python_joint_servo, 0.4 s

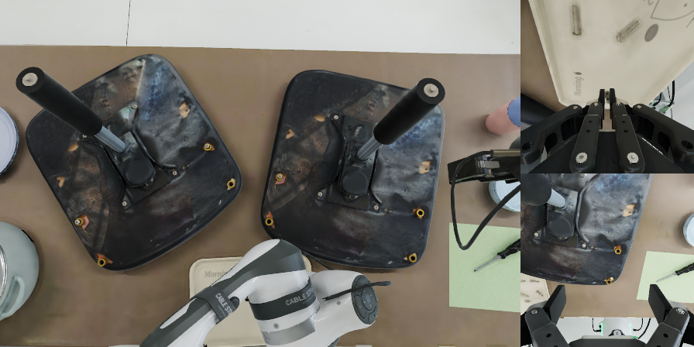R joints 1 -2 5 -93 0 89 6, 530 -345 344, -5 -2 -100, 2 -100 2, 88. L joints -33 21 -32 -105 17 91 8, 288 24 73, -16 51 -85, -97 -25 4, 9. Camera 450 15 874, 15 -1 -99, 1 -100 1
right.servo_j([0.018, -0.032, 0.080, -1.628, -0.008, 1.550, 0.097])
right.gripper.move(0.088)
left.servo_j([-0.569, 0.370, -0.563, -1.840, 0.288, 1.588, 0.144])
left.gripper.move(0.009)

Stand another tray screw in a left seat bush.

left.servo_j([-0.368, -0.036, -0.545, -2.151, 0.049, 1.740, 0.570])
left.gripper.move(0.000)
